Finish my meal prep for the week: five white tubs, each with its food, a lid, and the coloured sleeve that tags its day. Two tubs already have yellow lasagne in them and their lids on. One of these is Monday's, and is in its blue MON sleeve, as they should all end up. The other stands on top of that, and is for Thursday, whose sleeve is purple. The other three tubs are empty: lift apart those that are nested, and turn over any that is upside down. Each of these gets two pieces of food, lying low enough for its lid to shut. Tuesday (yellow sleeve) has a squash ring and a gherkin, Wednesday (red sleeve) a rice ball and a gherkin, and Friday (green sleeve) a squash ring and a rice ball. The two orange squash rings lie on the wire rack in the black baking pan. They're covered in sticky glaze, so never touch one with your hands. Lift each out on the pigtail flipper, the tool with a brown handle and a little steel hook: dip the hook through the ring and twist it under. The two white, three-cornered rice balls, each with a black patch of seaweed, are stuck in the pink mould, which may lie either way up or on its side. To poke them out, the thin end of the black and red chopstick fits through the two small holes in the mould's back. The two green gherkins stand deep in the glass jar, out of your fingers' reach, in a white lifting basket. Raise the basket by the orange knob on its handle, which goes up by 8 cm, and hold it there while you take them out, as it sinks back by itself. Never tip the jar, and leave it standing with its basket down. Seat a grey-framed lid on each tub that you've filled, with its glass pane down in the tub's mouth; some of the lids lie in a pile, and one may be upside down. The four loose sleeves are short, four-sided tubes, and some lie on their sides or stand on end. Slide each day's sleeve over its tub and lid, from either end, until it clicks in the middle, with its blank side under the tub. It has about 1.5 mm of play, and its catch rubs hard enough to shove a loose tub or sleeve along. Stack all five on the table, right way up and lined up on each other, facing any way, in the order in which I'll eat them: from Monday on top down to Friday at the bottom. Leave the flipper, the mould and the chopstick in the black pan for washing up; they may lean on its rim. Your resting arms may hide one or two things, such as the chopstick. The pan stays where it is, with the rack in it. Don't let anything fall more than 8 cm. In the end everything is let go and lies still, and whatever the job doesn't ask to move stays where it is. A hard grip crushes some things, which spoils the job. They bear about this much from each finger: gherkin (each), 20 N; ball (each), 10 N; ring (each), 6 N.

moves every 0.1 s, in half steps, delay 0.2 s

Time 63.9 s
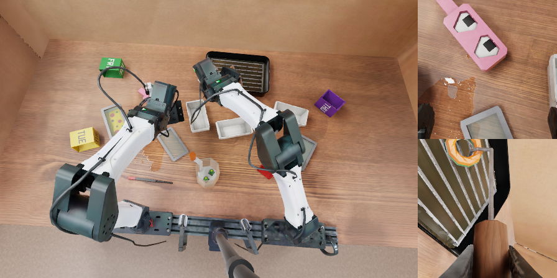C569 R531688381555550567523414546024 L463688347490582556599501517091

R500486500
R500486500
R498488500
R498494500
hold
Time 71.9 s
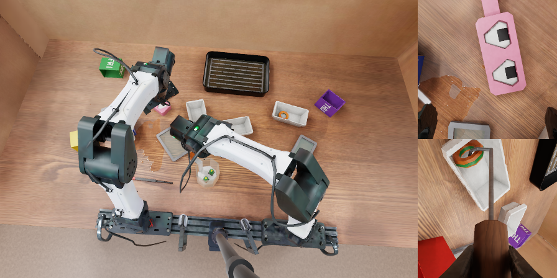C569 R521683322548574548516439578024 L459691361477594526576501565087

R516504502499534532490 L511520507502478500500
R514502503499536534490 L502500504504488502500
R514500501500540538490 L500496502502492504500
R512496499502542542490
R510494497502544544490
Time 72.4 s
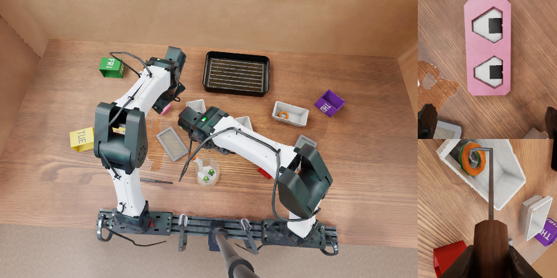C569 R524686322546582536541445573024 L462696363476595522566499575087

R510488497504544544490 L500504500
R508486497504544544490 L500504498
R504484498504542542490 L498502500
R500484496502540542490
R494482497502538540490
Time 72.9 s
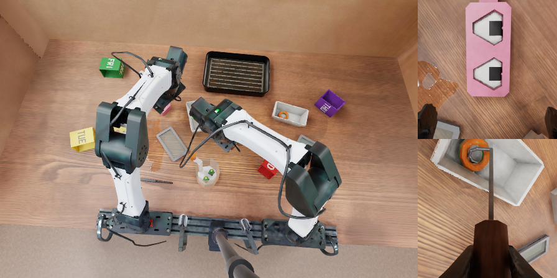C569 R527688322536590524569457558024 L462696363474594522565500576087

R493480495502538540490
R492480497504538540490
R494480497504538538490
R494462497503532534490
R496446496503528530490
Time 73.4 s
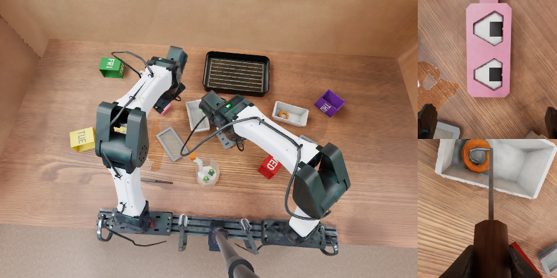C569 R526689321523596516587473541024 L462696363474594522565500576087

R496432498505524526490
R492420505507522525490
R496416541517510528490
R505420570523502528490
R514428577522494524490
